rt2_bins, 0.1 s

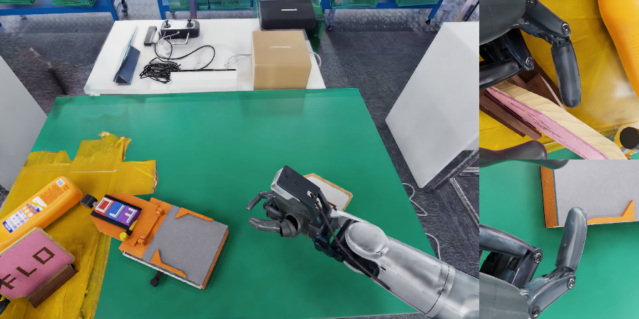R 399 -57 206, -22 93 -28, 92 10 -38, 28, tips 75 130 61, 55 129 143, 33 95 74, 11 104 76, -11 113 68. L 307 487 109, 78 -61 13, -60 -70 38, 28, tips 47 -126 89, 4 -133 147, -10 -96 73, -31 -98 75, -50 -97 68. Camera 153 -23 734, 59 -2 -81, -2 -100 1

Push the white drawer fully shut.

0 128 128 128 128 128 128 174 128 128 128 128 128 128 128 128 128 128 128 128 128 128 128 128 128 128 128 128 128 170 128 128 128 128 128 128 128 128 128 128 128 128 128 128 128
